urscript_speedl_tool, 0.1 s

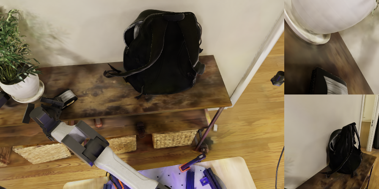R -408 953 558, -35 33 88, 46 -75 47, 72. Camera 999, 1 84 54, 100 -1 0

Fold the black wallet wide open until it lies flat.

speedl(in_tool([-0.009, 0.012, 0.004, 0.00, 0.00, 0.00]), a=5)
rq_move(0)
